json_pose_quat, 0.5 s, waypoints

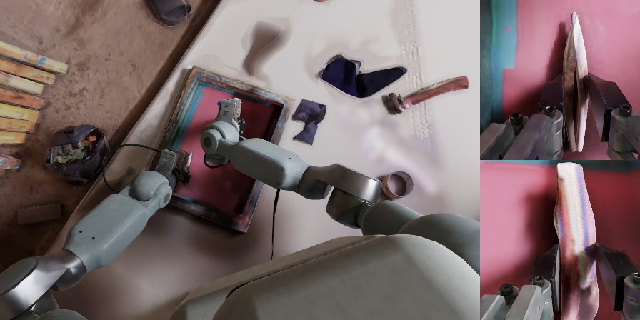R 516 -75 27, 43 -26 -87, -51 -86 1, 29. L 413 125 18, 31 -26 -91, -63 -78 0, 18. Camera 129 35 1206, 21 -7 -98, -32 -95 0
{"right": {"position": [0.516, -0.075, 0.027], "rotation": [0.072, 0.932, -0.254, 0.248], "gripper": 0.029}, "left": {"position": [0.413, 0.125, 0.018], "rotation": [0.071, 0.923, -0.324, 0.195], "gripper": 0.018}}

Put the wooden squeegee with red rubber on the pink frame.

{"right": {"position": [0.517, -0.075, 0.020], "rotation": [0.072, 0.932, -0.254, 0.249], "gripper": 0.000}, "left": {"position": [0.414, 0.127, 0.019], "rotation": [0.068, 0.922, -0.327, 0.196], "gripper": 0.000}}
